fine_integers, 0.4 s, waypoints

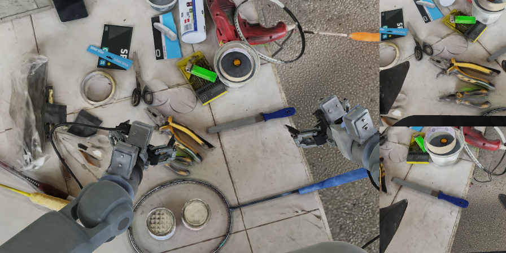R 399 -270 191, 62 25 -74, 37 -93 0, 101. L 450 64 201, 61 -39 -69, -55 -84 0, 101. Camera 109 69 1439, 25 -7 -97, -26 -97 0
39894,-27044,19138,-27593,-5282,-10657,10096,45003,6379,20052,25901,-7734,11078,10083

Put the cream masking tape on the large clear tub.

done
